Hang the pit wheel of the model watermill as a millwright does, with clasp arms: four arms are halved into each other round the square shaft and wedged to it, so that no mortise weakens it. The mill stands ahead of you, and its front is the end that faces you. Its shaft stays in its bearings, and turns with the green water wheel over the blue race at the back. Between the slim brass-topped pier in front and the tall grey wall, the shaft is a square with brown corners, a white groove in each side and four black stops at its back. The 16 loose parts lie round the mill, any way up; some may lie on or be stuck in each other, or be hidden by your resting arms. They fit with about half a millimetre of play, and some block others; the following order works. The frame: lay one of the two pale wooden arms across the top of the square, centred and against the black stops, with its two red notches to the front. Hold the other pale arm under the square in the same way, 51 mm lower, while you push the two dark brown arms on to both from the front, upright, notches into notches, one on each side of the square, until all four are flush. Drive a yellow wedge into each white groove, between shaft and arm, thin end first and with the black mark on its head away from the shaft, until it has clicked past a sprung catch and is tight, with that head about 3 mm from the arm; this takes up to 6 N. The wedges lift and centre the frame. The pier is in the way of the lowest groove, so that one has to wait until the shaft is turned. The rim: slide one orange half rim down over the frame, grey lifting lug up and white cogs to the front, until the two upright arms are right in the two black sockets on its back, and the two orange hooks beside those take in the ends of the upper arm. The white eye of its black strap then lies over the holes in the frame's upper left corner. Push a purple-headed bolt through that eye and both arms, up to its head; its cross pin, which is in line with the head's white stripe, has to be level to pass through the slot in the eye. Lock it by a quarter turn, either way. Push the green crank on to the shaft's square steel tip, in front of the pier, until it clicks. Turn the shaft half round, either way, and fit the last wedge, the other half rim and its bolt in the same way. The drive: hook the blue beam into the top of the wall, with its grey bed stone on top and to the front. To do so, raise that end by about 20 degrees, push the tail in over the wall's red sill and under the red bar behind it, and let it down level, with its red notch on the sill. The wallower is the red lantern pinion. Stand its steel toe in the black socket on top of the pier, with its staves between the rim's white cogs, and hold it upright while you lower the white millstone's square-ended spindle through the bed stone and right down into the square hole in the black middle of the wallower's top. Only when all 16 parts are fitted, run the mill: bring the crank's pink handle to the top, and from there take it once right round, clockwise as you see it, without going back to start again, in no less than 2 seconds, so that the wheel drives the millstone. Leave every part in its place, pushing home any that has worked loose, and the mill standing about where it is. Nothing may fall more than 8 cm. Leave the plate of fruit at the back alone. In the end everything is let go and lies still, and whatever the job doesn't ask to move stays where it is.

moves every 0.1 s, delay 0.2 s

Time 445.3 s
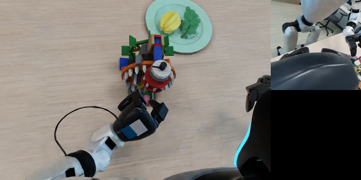C563 R600636301438536430422461548026e626614272 L538651310534554577585448498013e487627258

L508500500
L510501500
L507501500
L504501500
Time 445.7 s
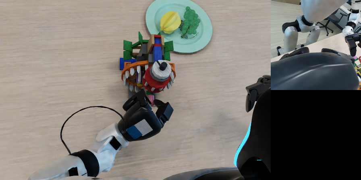C563 R600636301438536430422461548026e626614272 L541650311535553577585448498013e488628258

hold
hold
hold
hold
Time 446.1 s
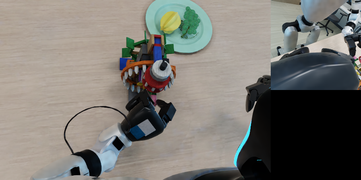C563 R600636301438536430422461548026e626614272 L542650311534554577585448498013e489628258

hold
hold
hold
hold
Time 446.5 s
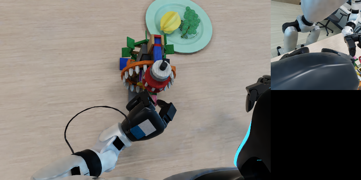C563 R600636301438536430422461548026e626614272 L542650311534554577586448498013e489628259

L505502500
L510504500499499501491
L512507500
L511509500
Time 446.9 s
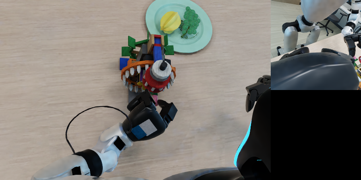C563 R600636302438536430422461548026e626614272 L545651311534555576586448499013e491630259

L509511500
L507512500500500501491
L504514501
L502514501
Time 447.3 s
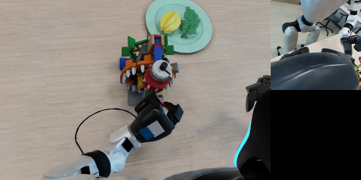C563 R600636302438536430422461548026e626614272 L548655311533556576586449500013e495632260

L499515501500499501491
L498515501
L495514501
L492514502
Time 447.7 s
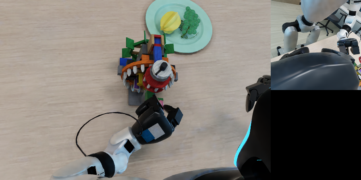C563 R600636302438536430422461548026e626614272 L549660311533556576587450499013e497634260

L490513502501499500491
L487513502
L484511502
L483508502
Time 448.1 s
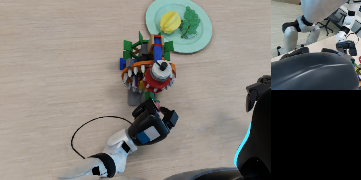C563 R600636302438536430422461548026e626614272 L547664311533554577587450498013e499635259

L481505502
L479503503
L479498503
L481495503501498499491
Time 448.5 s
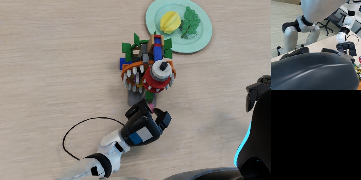C563 R600636302438536430422461548026e626614272 L542666311534555576587450498013e498634259

L482491503501497499491
L485488503502498499491
L487484503
L491482503502498498491
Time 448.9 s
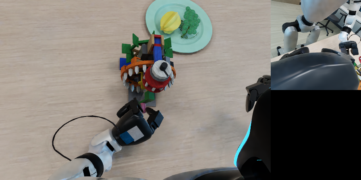C563 R600636302438536430422461548026e626614272 L537664310533556576587451498013e494632258

L494480503502498498491
L497479503502499497491
L501478502503500497491
L505478502503500497491
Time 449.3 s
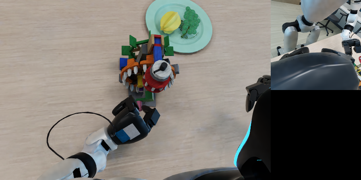C563 R600636302438536430422461548026e626614272 L534660310532557575587451500013e490630257

L509478502503500497491
L512477502504500497491
L515480501504501497491
L517482500504501497491
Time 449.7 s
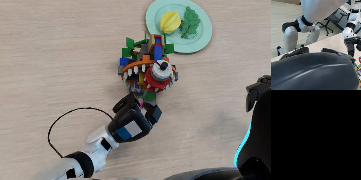C563 R600636302438536430422461548026e626614272 L535656311531558575587451502013e488628257

L517487500503502498491
L516491500
L514495499
L507499499
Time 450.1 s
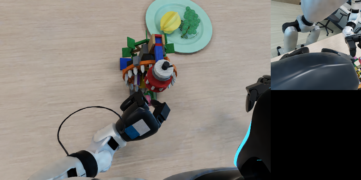C563 R600636302438536430422461548026e626614272 L540651311534554577586449498013e488628258

L506501499
L507502499
L508503499
L506504499499500501491
